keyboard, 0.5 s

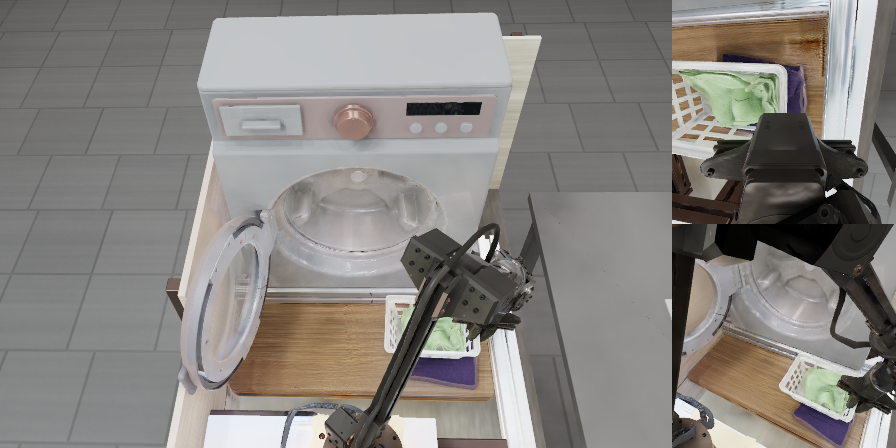R 190 845 420, -21 98 1, 98 21 -6, 7. Camera 927, -3 80 60, 100 4 0

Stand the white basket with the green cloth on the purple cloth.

> d13 f8 s1 q1 x7
